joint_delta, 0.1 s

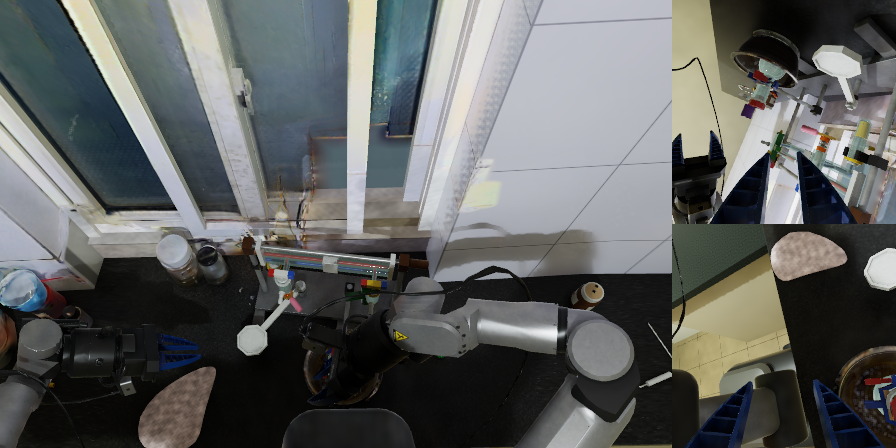R joints -104 -68 89 -122 48 -44 76, 232 25 267, -24 61 -76, 88 -18 -43, 49. L joints -7 90 -20 -89 156 71 -10, 317 277 230, 12 -86 -50, 85 35 -39, 20. Camera 45 -24 1316, 45 1 -89, -1 -100 -2

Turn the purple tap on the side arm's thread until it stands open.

R465541512535556423612501 L500500500500500500500501
